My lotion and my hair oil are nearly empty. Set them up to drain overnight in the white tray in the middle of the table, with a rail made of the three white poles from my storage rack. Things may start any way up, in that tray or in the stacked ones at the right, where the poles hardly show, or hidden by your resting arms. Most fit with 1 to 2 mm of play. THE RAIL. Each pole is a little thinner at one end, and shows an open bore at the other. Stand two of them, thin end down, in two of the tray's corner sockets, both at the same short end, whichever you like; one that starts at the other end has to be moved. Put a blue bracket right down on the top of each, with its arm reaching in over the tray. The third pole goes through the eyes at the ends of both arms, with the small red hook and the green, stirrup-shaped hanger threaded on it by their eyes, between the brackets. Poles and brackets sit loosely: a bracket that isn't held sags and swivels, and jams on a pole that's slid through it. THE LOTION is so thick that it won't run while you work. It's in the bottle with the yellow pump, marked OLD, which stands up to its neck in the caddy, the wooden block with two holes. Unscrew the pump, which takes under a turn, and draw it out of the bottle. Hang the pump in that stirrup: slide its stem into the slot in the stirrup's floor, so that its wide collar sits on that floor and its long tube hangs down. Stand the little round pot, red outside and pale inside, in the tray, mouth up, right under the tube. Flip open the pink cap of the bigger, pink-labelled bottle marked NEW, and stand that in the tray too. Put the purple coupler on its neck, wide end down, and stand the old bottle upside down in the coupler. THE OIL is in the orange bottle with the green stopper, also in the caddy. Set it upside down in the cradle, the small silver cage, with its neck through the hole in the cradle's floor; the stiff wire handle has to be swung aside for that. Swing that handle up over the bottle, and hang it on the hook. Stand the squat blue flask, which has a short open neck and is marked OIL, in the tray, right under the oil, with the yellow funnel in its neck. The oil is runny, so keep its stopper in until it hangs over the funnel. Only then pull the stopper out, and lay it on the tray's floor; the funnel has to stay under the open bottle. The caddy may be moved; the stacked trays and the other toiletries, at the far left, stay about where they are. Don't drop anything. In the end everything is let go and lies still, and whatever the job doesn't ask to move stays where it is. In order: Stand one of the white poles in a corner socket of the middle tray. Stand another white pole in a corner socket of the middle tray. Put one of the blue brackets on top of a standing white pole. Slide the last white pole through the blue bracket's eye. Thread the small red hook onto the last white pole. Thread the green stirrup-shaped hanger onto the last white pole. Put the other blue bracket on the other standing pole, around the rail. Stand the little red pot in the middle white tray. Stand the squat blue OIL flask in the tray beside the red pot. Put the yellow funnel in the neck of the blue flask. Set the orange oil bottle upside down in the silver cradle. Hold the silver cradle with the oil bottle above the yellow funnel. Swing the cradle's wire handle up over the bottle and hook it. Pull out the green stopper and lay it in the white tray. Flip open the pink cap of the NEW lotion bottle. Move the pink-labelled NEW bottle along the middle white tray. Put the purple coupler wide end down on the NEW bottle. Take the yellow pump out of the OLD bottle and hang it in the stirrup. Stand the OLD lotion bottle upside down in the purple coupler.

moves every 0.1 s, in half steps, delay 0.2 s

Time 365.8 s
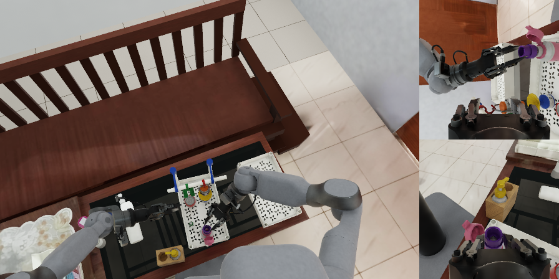C564 R493831304451573452429498571031e603733308 L470802321590533529468594490051e377714237

hold
hold
R500508500
R500514500502500499490
R502516500
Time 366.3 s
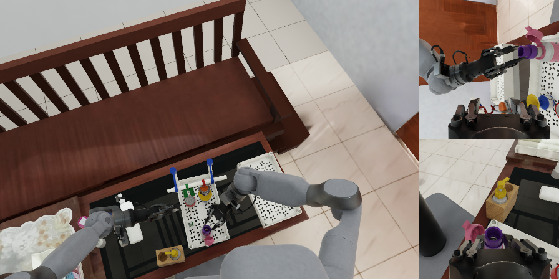C564 R493832304451573452430499571031e602733308 L470802321590534529468594490051e377714237

R500510502
R500512502
R500516500
R500516500
R500510502
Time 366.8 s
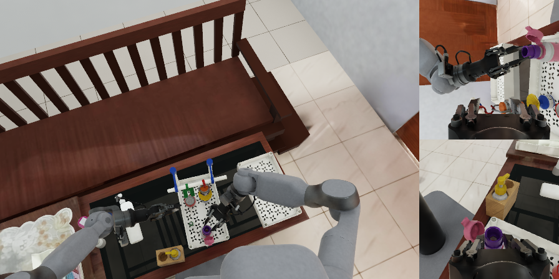C564 R493835304451573453430499571031e601734308 L470802321590534529468594490051e377714237

R501504502
hold
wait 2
R500502500502500500518
R500502500500500500518
R502500500500500500515
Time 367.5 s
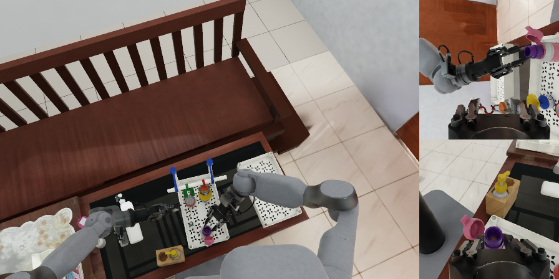C564 R493836304451573453430498571032e601735308 L470802321590534529468594490051e377714237

R502500500500500500505
hold
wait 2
R508488508
R516474518
R525460531
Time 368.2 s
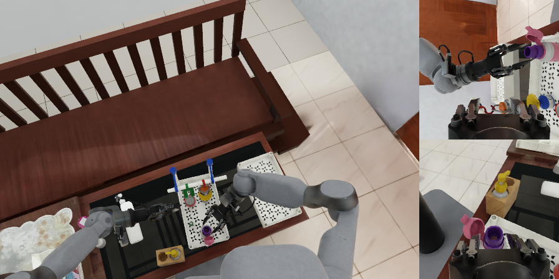C564 R494836304451573453429499571047e602734308 L470802321590534529468594490051e377714237

R529452534
R517470523
R502488509
R499496498
hold
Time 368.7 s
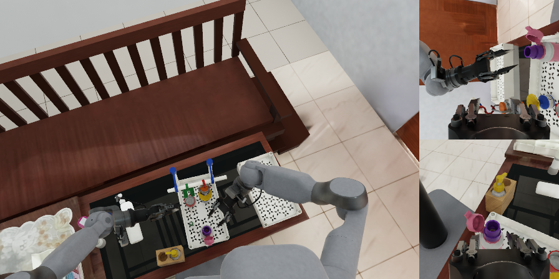C564 R499829310451574453430498571047e606730308 L470802321590534529468594490051e377714237

hold
hold
hold
L489500479485494501477
L478500456471488501477
L474502438467486502484
